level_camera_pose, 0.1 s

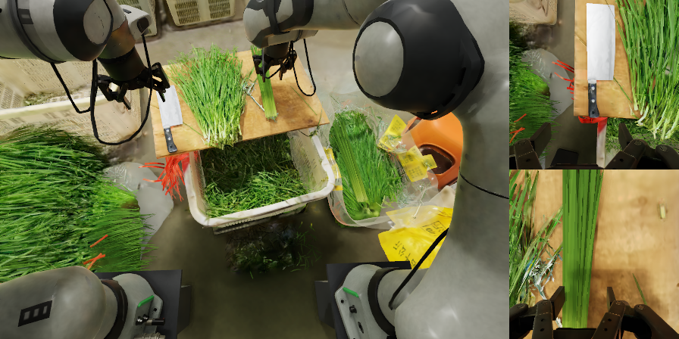R 76 639 632, -1 100 1, 98 1 20, 56. L -271 512 412, 0 100 0, 95 0 30, 84. Camera 699, 2 92 40, 100 -2 0
R519660408499600501598501520056 L432628353500600500595500530084

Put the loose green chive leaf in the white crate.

R539658399500600499590501544038 L432628353500600500595500530085
